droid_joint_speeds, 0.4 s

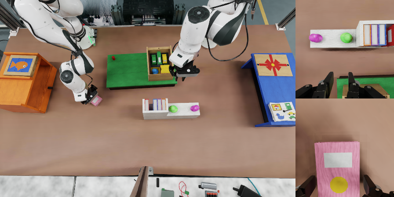R joints 3 23 10 -134 -7 156 -35, 494 -399 7, 0 1 -100, 82 -58 -1, 89. L joints -2 2 -35 -110 8 119 -42, 499 190 333, 17 0 -99, 1 -100 1, 31. Camera 853 32 1049, -32 -1 -95, 0 100 -1

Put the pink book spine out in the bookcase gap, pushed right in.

[0.00, 0.00, 0.00, 0.00, 0.00, 0.00, 0.00, 0.04, 0.00, 0.00, 0.00, 0.00, 0.00, 0.00, 0.00, 0.65]
